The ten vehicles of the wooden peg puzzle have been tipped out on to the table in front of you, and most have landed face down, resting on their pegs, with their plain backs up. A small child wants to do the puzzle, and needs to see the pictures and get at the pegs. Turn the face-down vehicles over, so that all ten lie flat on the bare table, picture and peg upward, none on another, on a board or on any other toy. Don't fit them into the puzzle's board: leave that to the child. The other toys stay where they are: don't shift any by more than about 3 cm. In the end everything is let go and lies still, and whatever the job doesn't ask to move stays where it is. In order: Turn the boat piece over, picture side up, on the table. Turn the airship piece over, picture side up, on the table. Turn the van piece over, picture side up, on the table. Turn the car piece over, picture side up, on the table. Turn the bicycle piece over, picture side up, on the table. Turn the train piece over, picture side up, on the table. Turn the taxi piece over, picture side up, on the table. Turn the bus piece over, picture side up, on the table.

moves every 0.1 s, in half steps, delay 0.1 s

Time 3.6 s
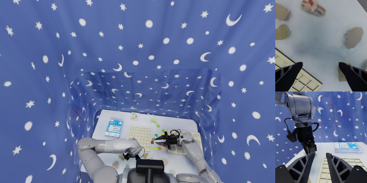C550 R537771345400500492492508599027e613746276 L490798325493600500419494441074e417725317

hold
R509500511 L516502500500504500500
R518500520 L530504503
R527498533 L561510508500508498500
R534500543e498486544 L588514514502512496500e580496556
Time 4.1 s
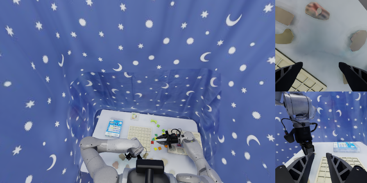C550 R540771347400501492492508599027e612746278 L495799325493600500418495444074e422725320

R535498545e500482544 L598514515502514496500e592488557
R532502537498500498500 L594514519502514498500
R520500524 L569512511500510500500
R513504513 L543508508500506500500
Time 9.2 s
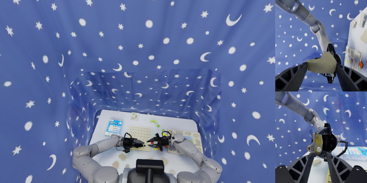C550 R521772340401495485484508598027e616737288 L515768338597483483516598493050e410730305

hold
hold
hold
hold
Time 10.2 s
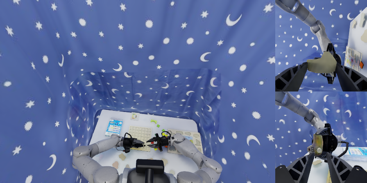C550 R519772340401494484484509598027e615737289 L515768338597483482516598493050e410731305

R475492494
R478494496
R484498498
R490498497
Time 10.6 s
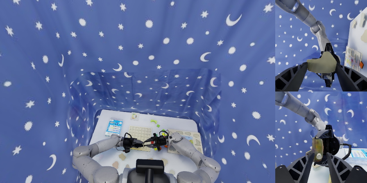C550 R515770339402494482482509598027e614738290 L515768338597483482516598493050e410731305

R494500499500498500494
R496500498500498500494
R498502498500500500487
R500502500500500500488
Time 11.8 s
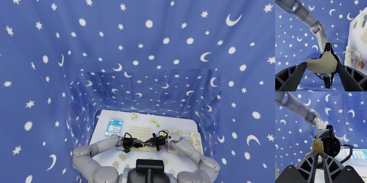C550 R514770339402494482481508598010e614738291 L515768338597483482516598493062e410730305

R514502499504498496500 L486506497501500506490
R525512493510494483500 L473516489504502520500
R532518483518490474500 L464528477507502533504
R530522473525486463500 L460532466508504545507
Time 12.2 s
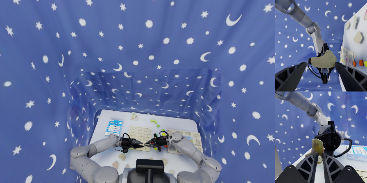C550 R519773337403507477477504597010e617734290 L509771337598498482502600496062e405725301

R525530463528482455500 L463536453509506553500
R524528461530478455500 L465532451509506553500
R524528459530478455500 L467532451509504553500
R522526462532480455500 L469530453509506551500
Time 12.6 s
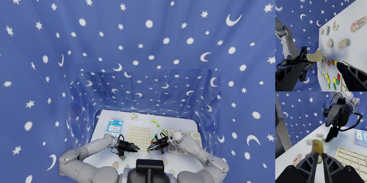C550 R525782329416545469463494593010e622727289 L501781328590539480461592503065e397714293

R522526460532480455500 L469528453509506551500
R522528458530478455500 L469530455509506551495
R522528458530478455500e504494496 L469530455509506549495
R522528458530478455500e500502498 L469530455511504549495
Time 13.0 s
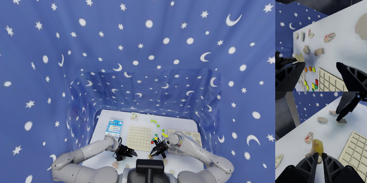C550 R531790322443578473447490584010e624722288 L494788319567572481429569510061e394709288

R520526456530478457500 L469532455511504549500
R520528454530478455500 L467532453509506551500
R520528454530478455500 L467532453509506553500
R516526456526478459500 L469530453509506551495
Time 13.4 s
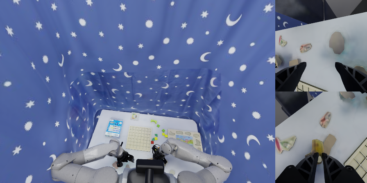C550 R537797314477597488433493574010e622724291 L485796310533593486408535516059e395709291

R514524458522480462500 L469530453507506550495
R509516469515486472500 L478522464504504536500
R504510478510490483500e478492542 L488514475502502522500
R505506491505494491500e489484529 L493508489501500510500
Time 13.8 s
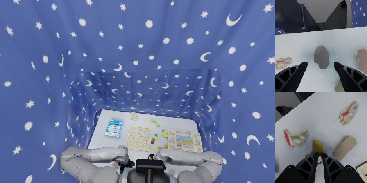C550 R539801308499600499425500567010e617727298 L480801304506599490402507520055e400714299

R502500498 L497502494
hold
hold
hold
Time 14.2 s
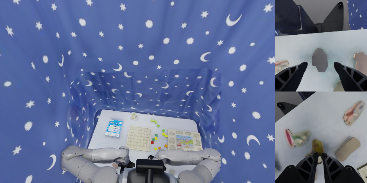C550 R540801308501600500424500565010e616725301 L480801303505599490402507520055e400716300

hold
R498504500 L502506498502498500500
R498510500 L504512500504496498500
R500522502 L506520497506494495500
R500530500e497494510 L504528500508492497500
R500530500e495492513 L502528496504492498500
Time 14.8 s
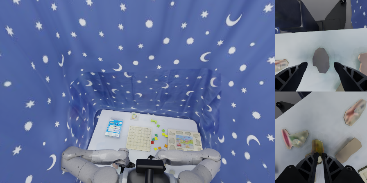C550 R539805308500600500424500565010e615726301 L481805303508600495402508516055e400717299

R502526504 L502526498502496498500
R502520502 L498520500
R502512500 L498512500
R500506500500502502516 L500506500500498500494
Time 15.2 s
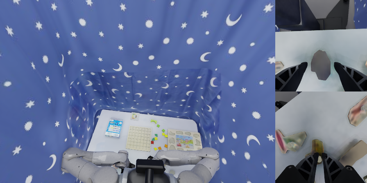C550 R539808308500600500424500565010e614726302 L481808303509600496402509515055e400718299

R500506500500502502516e499488510 L500504500502498500494
R504504500500500500511e497486512 L500502500500500500487
R504500504 L500502498500500500487
L500500500500500500487
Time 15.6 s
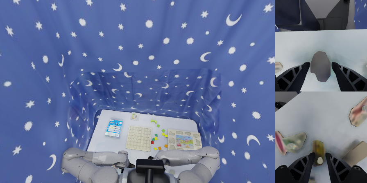C550 R539809308499600500424500565025e614724303 L481809303509600497402509515039e400718299

L500500500500500500487
R500492500 L500492502500500500491
R500484500 L500482502500500500492
R497466506495504507500 L507464513499498490494
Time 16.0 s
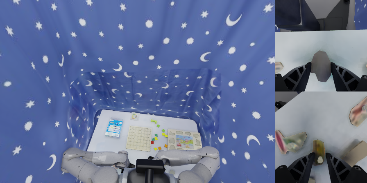C550 R539808308500600500424500565025e616723302 L481808303509600496401509514034e399717297

R495454513491506513500 L516452521498498480494
R491452531487512527500 L528448537496498464504
R486454538478516538500 L541450546493496450500
R491460549474522541500 L540456556493494446500
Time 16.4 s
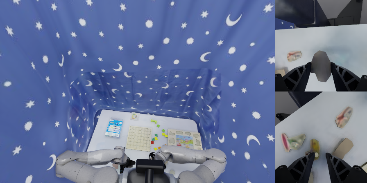C550 R537798311480597487429495570025e621719297 L488797309535593492407536512034e395711291

R489464555472522545500 L540458556492494442500
R491466555470522545500 L538460559492492442500
R493466555470524545500 L538462557491492445500
R491466553468522545500 L539462554490494443500
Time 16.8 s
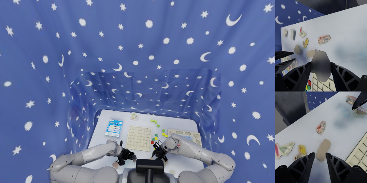C550 R533790320446579471443490581025e625717291 L499787319572568489432573505034e394709287

R493468551468522543500 L539462554490494443500
R491468551468522543500 L538462555490494443500
R489468549468522545500 L539462554490496443500
R489470549468522545500 L537466551491496447500e534562537
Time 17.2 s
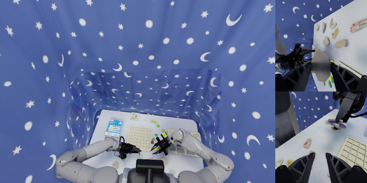C550 R530781330419547466458494591025e623721291 L508776330595529488471596497034e398716293

R491470547468520545500 L535468549491494449500e540568534
R488470545470520543500e471550511 L524480536492494463500
R486472544470520541500e469552509 L514492525496498478500
R477480530477514532500 L505496514499498490500
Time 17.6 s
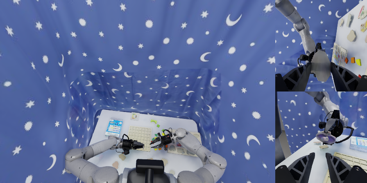C550 R527774338406515470471502596025e619727294 L514771337599501489498600492034e403725299

R470488517484510522500 L500502504
R468492505491506511500
R476500498
R485498495
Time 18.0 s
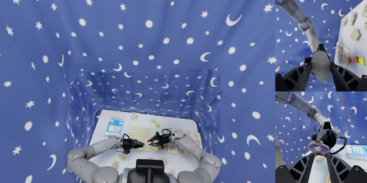C550 R522772341403499476476508597025e615733295 L514771338599498490501600491034e404726300

R494500497
hold
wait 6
R494498499500504502500
R490498497498506504500
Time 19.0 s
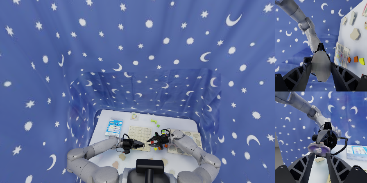C550 R520772341403498478477508597025e615733294 L514771338599499490501600492034e404726300

R483496490498508504500
R477494490498512504500
R477496488498510504500
R479498488498506502500
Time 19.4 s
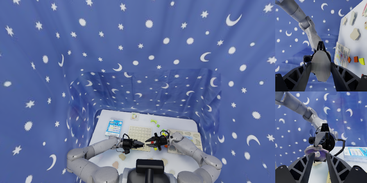C550 R516771340401495485485509598025e616734292 L514771338599499490501600492034e404726300

R487498493
R493496495
R496498498500500500494
R498498498502500500494
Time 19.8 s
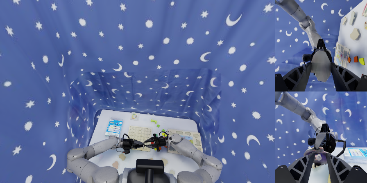C550 R514771339401495486486509599024e616734291 L514771338599499490501600492034e404726300

R500500498500500500487
R500498498500500502488
R500498498500500502491
R500500498500500500493
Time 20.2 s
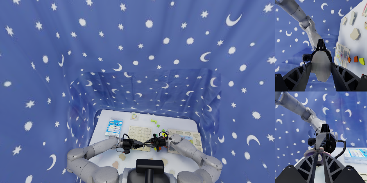C550 R514771339401495486486509599011e616734291 L514771338599499490501600492034e404726300

R500500498500500500495
R500500498500500500495
R500500498500500500504 L500500500500500500518
L500500500500500500518
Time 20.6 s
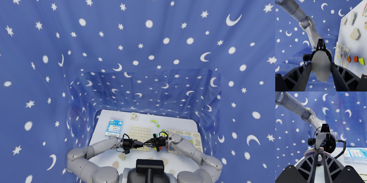C550 R514771339401495486486509599010e617734291 L514771338599499490501600492039e404726300

R510502499502500498500 L490502501498500502500
R522504500501500494500 L482504500497498506491
R544514496504500478500 L465514495492494519504
R559524490507498465500 L455520488487490529505
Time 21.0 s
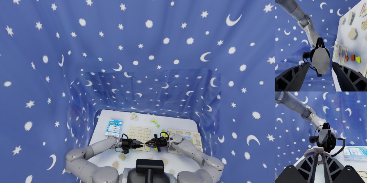C550 R517772338401500486486509599010e619731290 L511772339600503492496599490047e402724298

R573528485507500453500 L450528483484484542505
R576534478508500443500 L451532477481482550500
R578532474512498439500 L451530473479482550500
R576530474512498441500 L451530473479482550500
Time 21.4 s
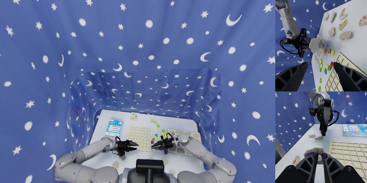C550 R535781333411543487489508599010e627718282 L498781335591540503462588472052e394712286

R576532476510498441500 L451532475479482552500
R576534476510500441500 L451532475479480552500
R574532477512500441500 L451532477479480550500
R576532472510498441500 L451532477479482550500
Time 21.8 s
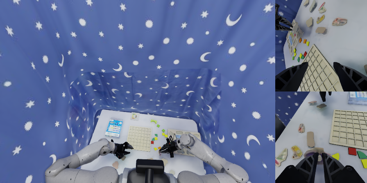C550 R550789329435575490492506599010e631710275 L487789331571570507440565453052e391705280

R574530475510498443500 L449532477479482552500
R576532474510498441500 L449532477479482552500
R570530473509498445500 L456528478481482548500
R564530474507498449500 L456528482482482546500
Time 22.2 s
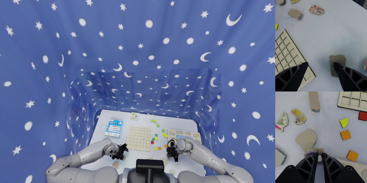C550 R568796324475597497493502600010e632706272 L475797327537593501429529435052e392706282

R544522480504498463500 L471520487487488533500
R523514486504498478500e496520504 L481514492492494521500
R511506493501498488500e498516498 L490508497497498510500e505516506
R497502494 Le502510498
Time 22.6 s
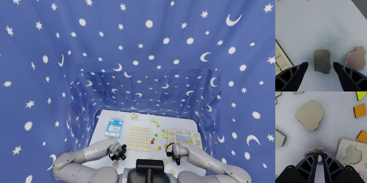C550 R577801320500600500492500600010e632708272 L469801324515599495431507428052e394710289

hold
hold
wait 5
R500506500 L502506498
R500512500502502502500 L502510498
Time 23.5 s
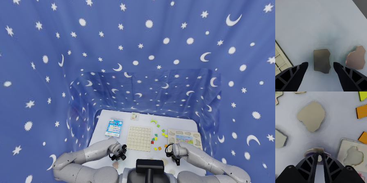C550 R577801320500600500492500600010e631710272 L469801324515599495431507428052e395711289

R502524500 L502520498500500502500
R504530496 L504528496502500504500
R502532498 L504530496
R502530498 L504528496
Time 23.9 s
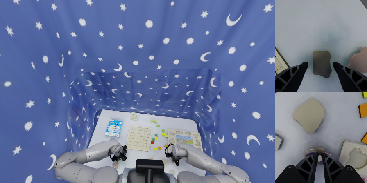C550 R577806321499600501493499600010e631711273 L470806324514599497431507428052e395713290

R502520498 L500518498
R502512498 L500510498
R500508500500500500516 L500506500500500500494
R500506498500500500516 L500504498500500500494
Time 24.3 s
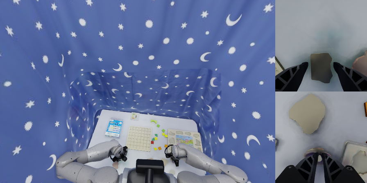C550 R577809321499600501493499600015e631712274 L470808324513599496431507428050e396714291

R502504498498500500510 L500502500500500500487
L500502500500500500487
L500502500500500500487
L500502498500500500489
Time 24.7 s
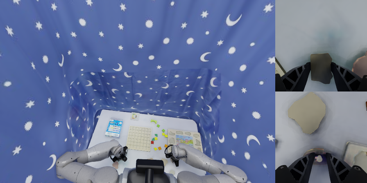C550 R577809320499600500493500600025e631712274 L470809324513599496431507428034e396714291

R500492500 L500492500500500500492
R500484500 L498484500500500500494
R490468505501500506500 L506468503503502494494
R481456508499500514500 L515456507507504487504
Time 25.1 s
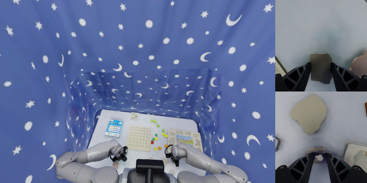C550 R576807320498600500493500600025e631712273 L470807323514599497431507428034e395713290

R462450518499502530500 L531452513513508473500
R448452523498502542500 L546452518518512462500
R443456532497504549500 L552456517522514456500
R439460534495504553500 L558458516523516451500
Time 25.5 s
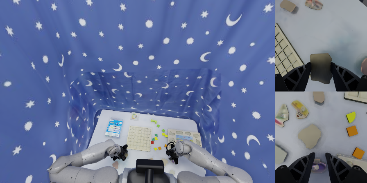C550 R564796323468595496493502600025e632708271 L479796327540591507431536437034e392707282

R437462534495504555500 L554460517523514451500
R437462532495504555500 L554464517523514451500
R437464530493504555500 L552466517522514454500
R435464531493504555500 L552464517521516452500
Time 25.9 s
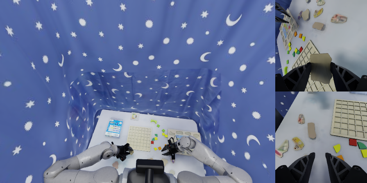C550 R549787329432573493494504600025e631710272 L492787331572568516444569454034e391705278

R434466529493504555500 L552464519523516451500
R434466527493504555500e482562520 L550468519522514454500
R434466527493504555500e474572521 L552466519521514452500
R434466527492504557500 L552466519521516452500
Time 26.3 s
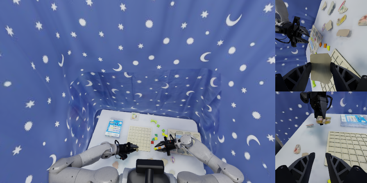C550 R534779335408538492494506600025e628721277 L504777335593533515471592475034e394712284

R440470524493502551500 L546472518520514456500e527570533
R444472524493502547500 L542474518520512460500e533572529
R460480518495502535500 L530482515513508471500
R475490512498502522500 L519488512508504483500
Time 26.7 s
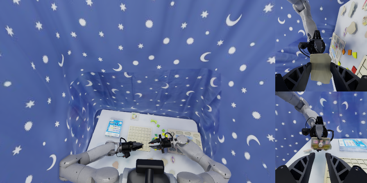C550 R522772339400504492493508599025e622732282 L513771338600503508498599489034e399724290

R491494507499502510500 L507494507503502492500
hold
hold
hold
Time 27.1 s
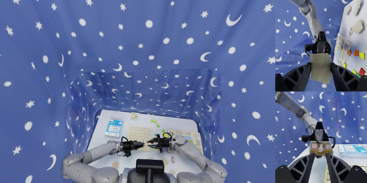C550 R521771339400500493493508599025e619735283 L514771339600499508501600491034e401727292

hold
R496500502
R490498501
R482496500500498498500
R474492499
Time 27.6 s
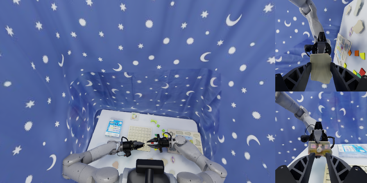C550 R520772340400501493493509599025e619736283 L514771339600499507502600491034e401727292

R472492499
R474494497
R483496496
R490498497
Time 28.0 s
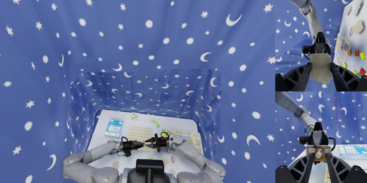C550 R515770340400500493493509599025e618736284 L514771339600499507502600491034e401727292

R494500499500498500494
R494500499500498500494
R498500498500500500487
R500502498500500500489
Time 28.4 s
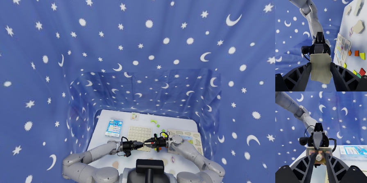C550 R514770340400500493493509599015e618737284 L514771339600499507502600491034e401727292

R500500498500500500491
R500500498500500498493
R500500498500500498494
R500500498500500500495
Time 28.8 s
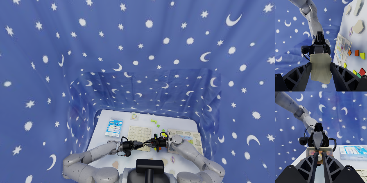C550 R514770340400501493493509599010e618737284 L514771339600499507502600491034e401727292

R500500500500500500504
hold
L500500500500500500518
L500500500500500500518
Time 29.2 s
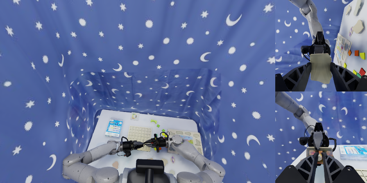C550 R514770340400501493493509599010e618736284 L514771339600499507502600491037e401726292

R510502499500500498500 L492502497500498502500
R522504496499500494500 L483504496498496504491
R549514485500502480500 L463514488487490511504
R568522477501502468500 L450520481477486516507
